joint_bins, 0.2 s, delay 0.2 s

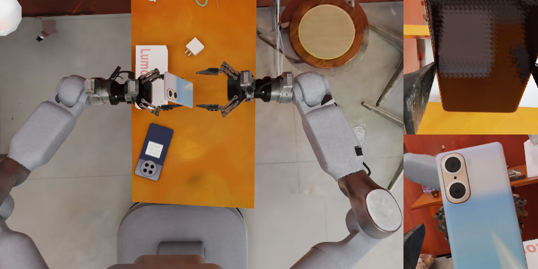R joints -3 37 -44 70 77 12 -71, 518 -81 216, 1 100 -1, 100 -1 -9, 88. L joints 2 -53 53 -67 -77 -23 62, 518 -32 177, -1 -100 7, -100 1 3, 73. Camera 338 -90 1254, 6 0 -100, -1 -100 0

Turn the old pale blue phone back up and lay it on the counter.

128 128 128 128 128 128 128 255 128 128 128 128 128 128 128 94
